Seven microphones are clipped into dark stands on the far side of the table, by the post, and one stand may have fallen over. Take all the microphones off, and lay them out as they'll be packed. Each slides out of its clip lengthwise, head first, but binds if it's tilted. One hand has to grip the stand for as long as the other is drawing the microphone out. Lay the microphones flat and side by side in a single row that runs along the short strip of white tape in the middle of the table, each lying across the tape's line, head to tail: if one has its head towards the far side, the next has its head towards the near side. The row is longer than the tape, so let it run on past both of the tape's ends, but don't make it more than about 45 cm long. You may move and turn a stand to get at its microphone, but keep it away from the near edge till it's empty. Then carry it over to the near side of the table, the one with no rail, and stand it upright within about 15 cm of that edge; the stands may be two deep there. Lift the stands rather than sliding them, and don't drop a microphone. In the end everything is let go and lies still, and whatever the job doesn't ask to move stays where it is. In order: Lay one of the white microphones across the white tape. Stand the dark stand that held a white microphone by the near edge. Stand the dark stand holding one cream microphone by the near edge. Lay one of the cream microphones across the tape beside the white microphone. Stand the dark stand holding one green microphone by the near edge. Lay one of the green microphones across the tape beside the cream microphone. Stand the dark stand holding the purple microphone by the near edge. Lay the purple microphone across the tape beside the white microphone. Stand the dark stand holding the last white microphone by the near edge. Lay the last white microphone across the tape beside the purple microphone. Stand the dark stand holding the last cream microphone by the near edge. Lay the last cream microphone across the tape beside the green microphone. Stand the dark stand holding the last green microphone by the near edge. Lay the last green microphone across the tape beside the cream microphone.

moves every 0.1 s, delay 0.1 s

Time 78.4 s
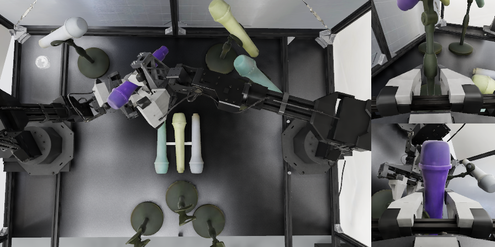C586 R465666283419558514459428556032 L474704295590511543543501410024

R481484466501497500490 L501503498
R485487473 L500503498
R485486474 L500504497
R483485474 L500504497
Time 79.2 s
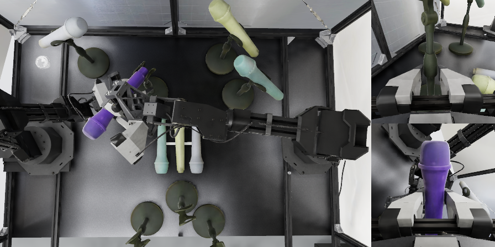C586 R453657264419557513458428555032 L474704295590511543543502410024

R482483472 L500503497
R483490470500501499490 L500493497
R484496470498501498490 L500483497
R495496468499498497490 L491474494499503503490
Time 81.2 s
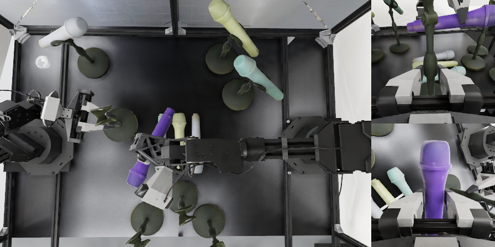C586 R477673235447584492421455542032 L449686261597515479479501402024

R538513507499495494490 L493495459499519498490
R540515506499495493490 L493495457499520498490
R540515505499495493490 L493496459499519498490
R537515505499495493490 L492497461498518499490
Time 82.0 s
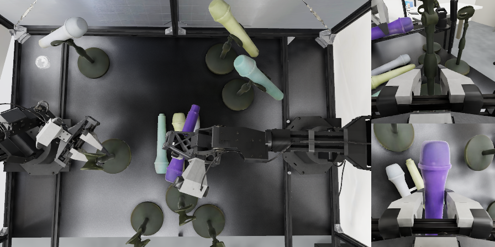C586 R500683237462591484410468530032 L442686234579514440440501420024

R535517504501494492490 L486501465498515500490
R538520504501494491490 L484502464498515499490
R538520504501494491490 L484503465498514499490
R539521504501493491490 L483503465498514500490
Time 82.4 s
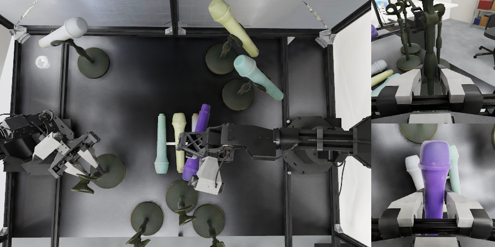C586 R511689237472594482405476521032 L437688221566515426425501434024

R540522503501493490490 L483504465498514501490
R539521502501493490490 L483504466498514501490
R540522502501493490490 L484503465498514500490
R542523503501493490490 L484502464498514499490
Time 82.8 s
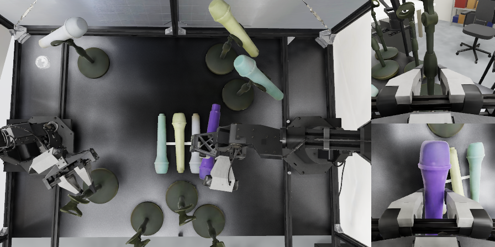C586 R523695237483597481402485512032 L430689209551515415414501449024

R540522503501494491490 L485501466499513499490
R538524502500494491490 L486501466499513499490
R537528502500493491490 L489501464499514498490
R535528503500494491490 L491499467498513498490
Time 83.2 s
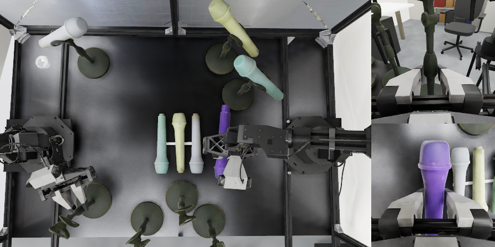C586 R534702237493598481400493504032 L423691196534514407406502466024

R529530501499496493490 L491501468498512498490
R524534501499497494490 L490504467498512498490
R517538500499498495490 L490509469497511499490
R513539501499499495490 L491511473497510500490
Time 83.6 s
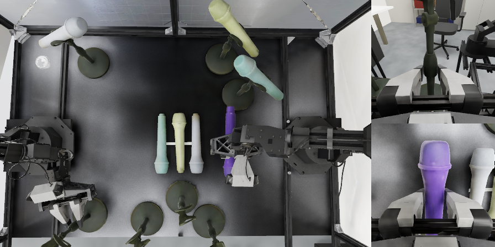C586 R541710237498598481400498498032 L418694184518514403402504482024

R511531501499500496490 L495507481496506500490
R509525502500500496490 L498508490497503500490
R508520502500500496490 L500509496
R508518501500500496490 L501509499499500500490
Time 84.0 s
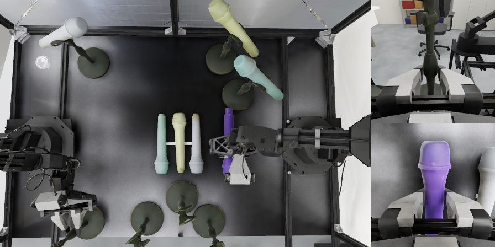C586 R541719237498598481400498498032 L415699179510513401401503490024

R509515501499499497490 L500507500
R509514501499499497490 L500505500
R510513501499500496490 L499505500
R510513501500500496490 L499504500
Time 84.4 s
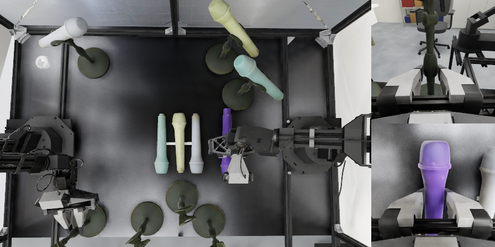C586 R540722237498598481400498498032 L415703179510514401401502490024

R510512501500500496490 L498504500499500501490
R510512501500500496490 L498504500
R510510501499500496490 L498502500
R510508501499499496490 L498502501
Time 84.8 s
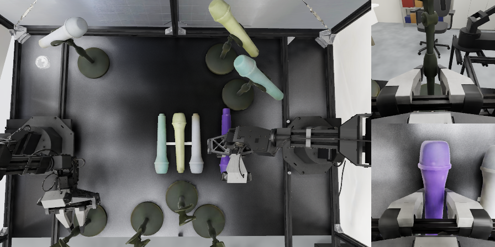C586 R540724238498598481400497498032 L415705179510513401401502490024

R512507500499499496490 L498501501
R511506501499500496490 L498501501
R511506501500500496490 L498501501
R511506501500500496490 L498502501
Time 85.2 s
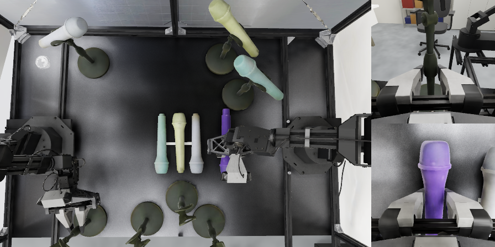C586 R540724238498598481400498498032 L415705179510512401401502490024

R509505501
R506504501
R504502501
hold
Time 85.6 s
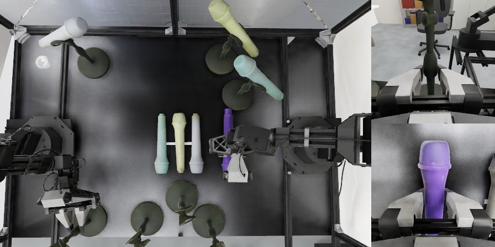C586 R542725238501598481400501498032 L415705179510512401401502490024

hold
hold
hold
R500500500500500500518 L500501500500499500524
R500500500500500500518 L499501500500500500524
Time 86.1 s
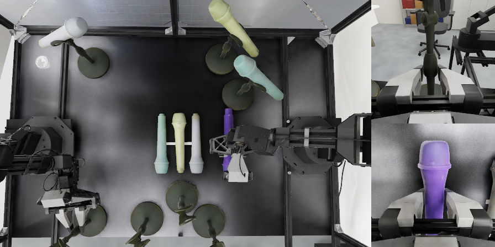C586 R543725238501598481400501498032 L415705179510512401401502490026

R500500500500500500515 L499500500500500500519
L501498499
L501498499
L501497499
